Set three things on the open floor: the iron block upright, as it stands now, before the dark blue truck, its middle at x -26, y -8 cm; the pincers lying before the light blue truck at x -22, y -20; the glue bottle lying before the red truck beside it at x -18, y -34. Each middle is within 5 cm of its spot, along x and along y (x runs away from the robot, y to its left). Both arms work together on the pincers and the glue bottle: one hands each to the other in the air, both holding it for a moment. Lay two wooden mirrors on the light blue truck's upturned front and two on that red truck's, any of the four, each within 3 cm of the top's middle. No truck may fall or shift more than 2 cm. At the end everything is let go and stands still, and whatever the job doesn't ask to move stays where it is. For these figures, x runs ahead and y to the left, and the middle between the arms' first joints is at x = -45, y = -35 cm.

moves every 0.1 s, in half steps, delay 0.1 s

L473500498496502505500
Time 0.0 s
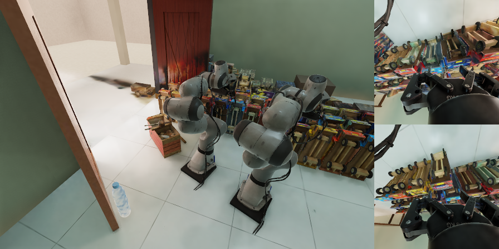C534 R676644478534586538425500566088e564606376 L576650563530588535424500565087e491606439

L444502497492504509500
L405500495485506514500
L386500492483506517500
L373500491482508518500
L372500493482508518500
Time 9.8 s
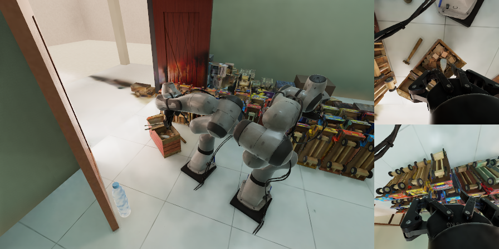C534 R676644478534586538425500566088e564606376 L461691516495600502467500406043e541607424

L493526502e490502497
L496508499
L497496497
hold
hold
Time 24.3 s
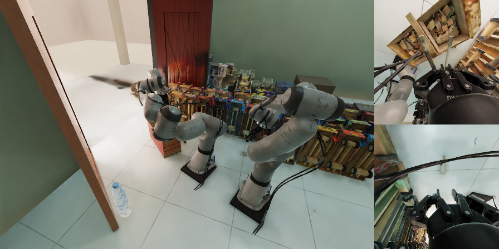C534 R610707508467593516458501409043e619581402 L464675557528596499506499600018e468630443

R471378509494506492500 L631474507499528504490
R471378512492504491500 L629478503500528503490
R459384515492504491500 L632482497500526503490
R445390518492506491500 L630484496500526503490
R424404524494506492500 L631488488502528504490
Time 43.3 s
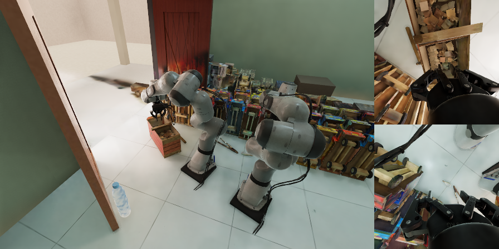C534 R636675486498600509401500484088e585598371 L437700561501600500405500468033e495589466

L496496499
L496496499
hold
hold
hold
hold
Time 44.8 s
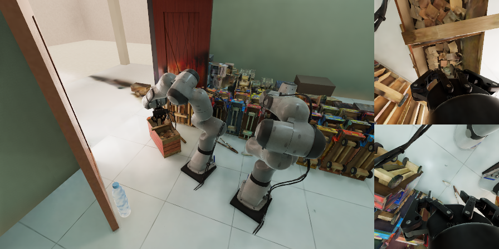C534 R636675486498600509401500484088e585598371 L437714560501600500405500467033e491589472

L499536502
L500530503
L499520504
L500514503
L500508503500500500467
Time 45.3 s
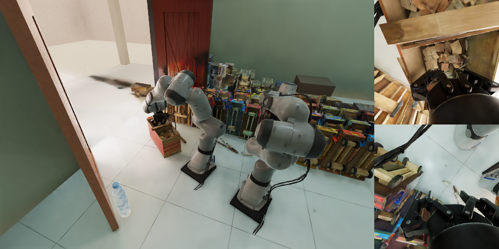C534 R636675486498600509401500484088e585598371 L436721561500600500406500467033e487591474

L500504503500500500467
L500504503500500500471
L502504501500500500478
L502504501500500500478
L502502501500500500478
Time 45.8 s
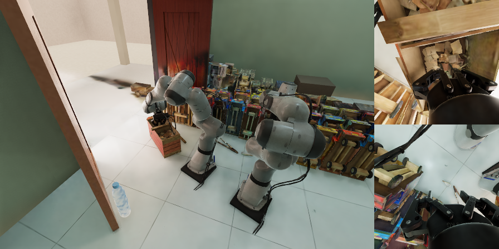C534 R636675486498600509401500484088e585598371 L436722561500600500406500467022e487591474

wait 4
L503474500
L503444500
L500398497
L500376494
L518366497
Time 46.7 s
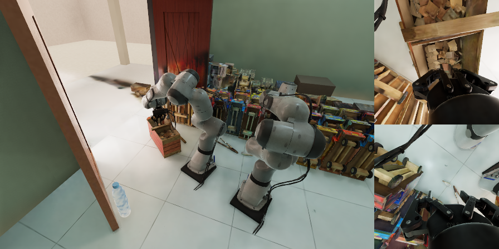C534 R636675486498600509401500484088e585598371 L436708561499600501406500467022e492589470

L537370500498504499490
L574394508500510497490
L600414512498514499490
L620432516500516500490
L616432515500516500490
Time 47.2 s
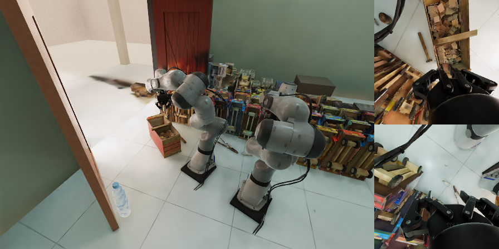C534 R636675486498600509401500484088e585598371 L452680564500600500403500475021e500589457

L615432514498514499490
L615432514498514499490
L622436515499516502490
L621440509500516500490
L624448503498516499490
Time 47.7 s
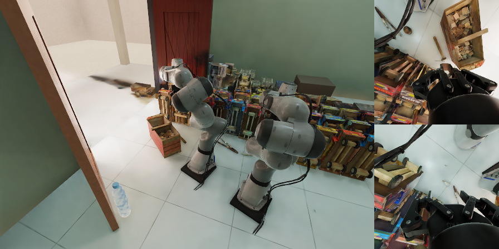C534 R636675486498600509401500484088e585598371 L482662569500600501401500490021e502592450

L628454501498516499490
L630462498497516500490
L633468495500516500490
L633478490500516500490
L632484484498516499490
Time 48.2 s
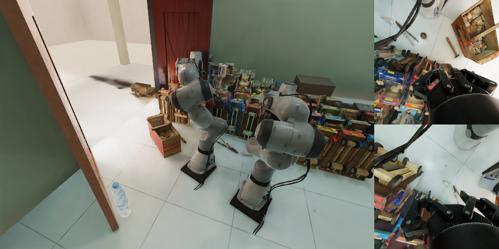C534 R636675486498600509401500484088e585598371 L515651569500600501400500505021e501592450

L633492480497514500490
L635494481499514502490
L635500481499514502490
L635500481498514499490
L632500481498514499490
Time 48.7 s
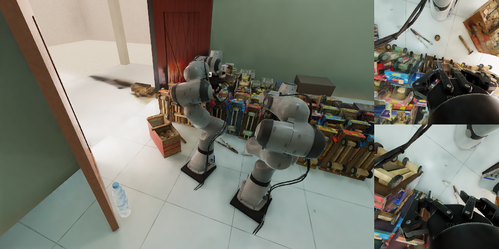C534 R636675486498600509401500484088e585598371 L550649565500600500402500519022e502590455

L633496483500516500490e533472539
L636498482500516500490e540470542
L636498482497514500490
L633498483497514500490
L633498483499514502490
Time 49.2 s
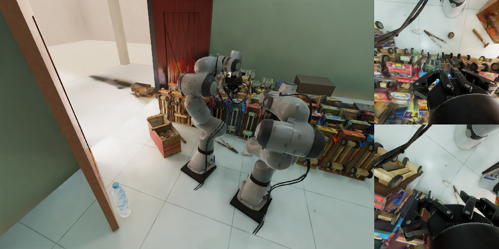C534 R636675486498600509401500484088e585598371 L585649560500600500406500533022e510583466

L635506487500514500490
L634512491498514499490
L621522503497510500490
L609526511499508502490
L578524514
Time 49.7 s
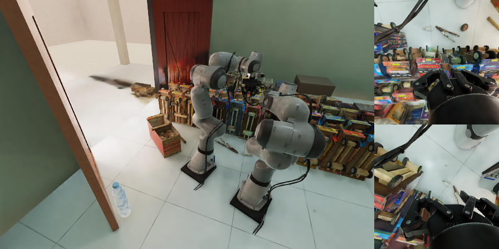C534 R636675486498600509401500484088e585598371 L618651558500600500410500544022e524578480

L552520510
L520508504
L510504498
L501502496
L501504496
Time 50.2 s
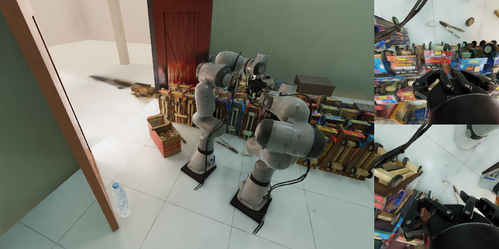C534 R636675486498600509401500484088e585598371 L627654560500600501411500545022e532577486

L501504496
L501504496
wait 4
L503514500500502500490
L506528500
L506532500
L503524500
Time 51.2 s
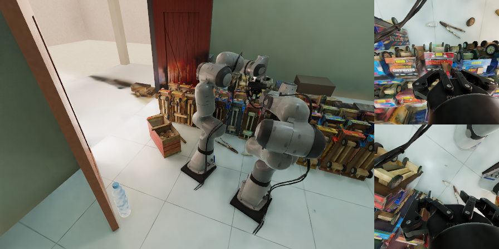C534 R636675486498600509401500484088e585598371 L628658559500600500411500546022e533577486

L500510500
L500508500
L502502501500500500514
L502500501500500500511
L502498501500500500511
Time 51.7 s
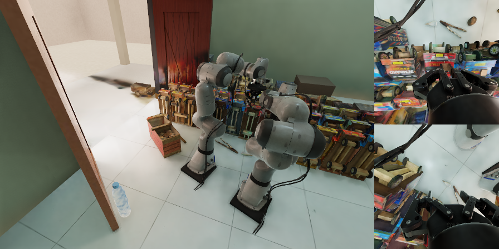C534 R636675486498600509401500484088e585598371 L628661559500600500411500546025e533577486

hold
hold
hold
L497470500
L493440499
L446430499500490500500
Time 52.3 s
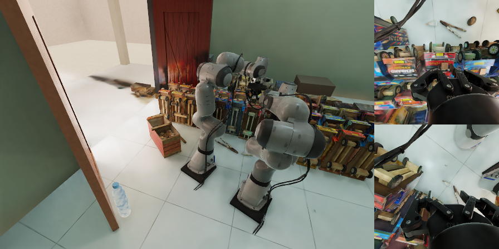C534 R636675486498600509401500484088e585598371 L628657560500600500411500546033e532578485

L405446497500482500500
L371478497501476498500
L369494493500476500500
L366506493500476500500
L368504497500474500500
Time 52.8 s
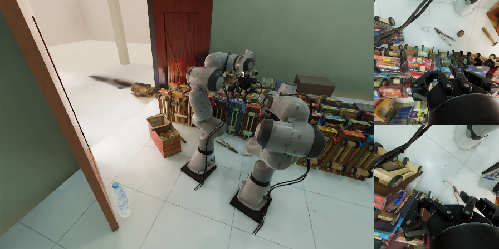C534 R636675486498600509401500484088e585598371 L601648559500600499404500529033e518580473

L368502495503474500500
L368502495503476500500
L368502495500476500500
L366502496500474500500
L368504495500474500500
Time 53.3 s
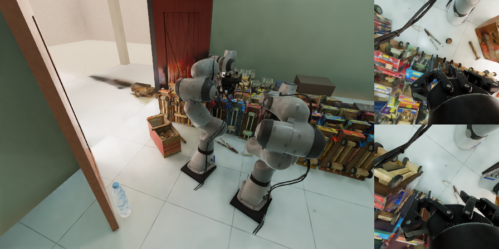C534 R636675486498600509401500484088e585598371 L566648558500600499400500504033e505588455

L369506490501474498500
L370512483500474500500
L371516479502476501500
L376524470502476501500
L375528464501474498500
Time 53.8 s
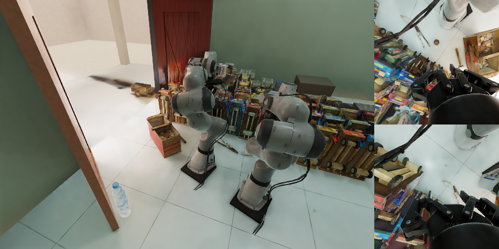C534 R636675486498600509401500484088e585598371 L532650554500600500402500479033e503598440

L382536454500474500500
L387542448500474500500
L395550439502474501500
L396554434503474500500
L402558430503476500500
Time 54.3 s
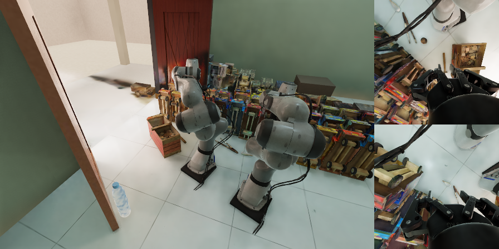C534 R636675486498600509401500484088e585598371 L502660541500600500411500454033e510611424

L406560428500476500500
L409562428500476500500e564544462
L408562429500476500500
L413574436502478501500
L419586444502482501500
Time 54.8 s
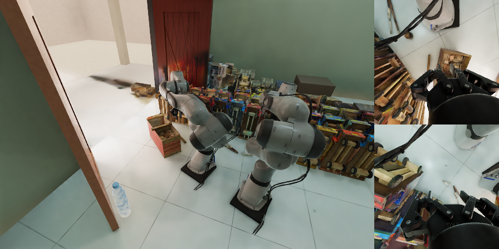C534 R636675486498600509401500484088e585598371 L478675521501600499425500434033e524623413

L442594466503490500500
L456594481503496500500
L474572494
L484552500
L492522501
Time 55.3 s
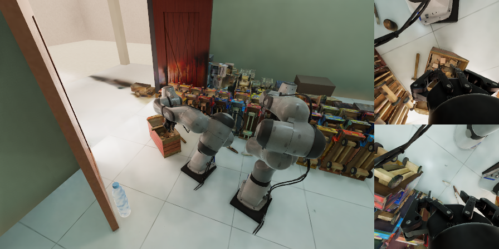C534 R636675486498600509401500484088e585598371 L466695513501600500430501428033e530625412

L499510502
hold
hold
L502528501
L503558503500498500500
L502572504
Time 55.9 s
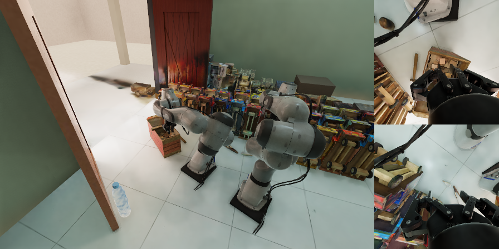C534 R636675486498600509401500484088e585598371 L465700513501600500430500428033e529624412

L500560506
L497540503
L499532504
L499520504
L502514504e488512495
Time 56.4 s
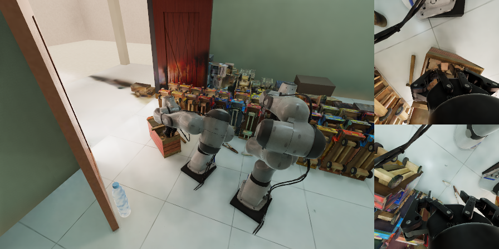C534 R636675486498600509401500484088e585598371 L465712513501600500431500428033e528622413

L502506504502500501467e491516492
L502502504502500501467
L502502501500500500471
L502502501500500500478
L502502501500500500478
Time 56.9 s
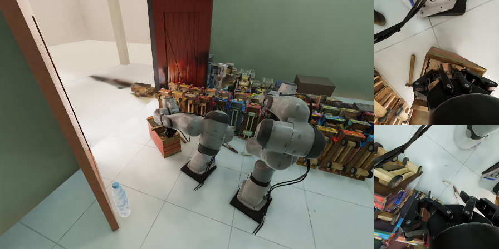C534 R636675486498600509401500484088e585598371 L465713514500600500431500428021e527624413

L502502501500500500478
L502472501
L502444501
L503400503
L507382501
L537384524498498499490
L563398546498496499490
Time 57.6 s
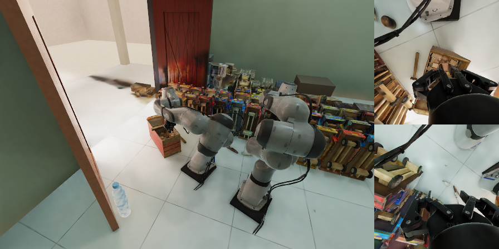C534 R636675486498600509401500484088e585598371 L466693515500600501432500427021e528625412

L586418566498494499490
L590426567500492500490
L593432567500492500490
L593432567500492500490
L593432567498492499490
